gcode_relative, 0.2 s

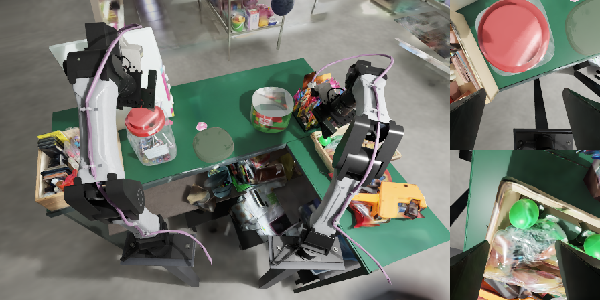R 374 -340 147, 20 16 -97, 64 -76 1, 74. L 311 279 322, 58 3 -82, -2 -100 -4, 86. Camera -169 15 834, 55 2 -84, 2 -100 -1

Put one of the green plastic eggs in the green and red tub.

T1 G91 G1 X4.0 Y-1.2 Z-14.1 A-0.2 B-0.5 C0.0 S54.4
T2 G91 G1 X0.0 Y0.0 Z0.0 A0.0 B0.0 C0.0 S87.0
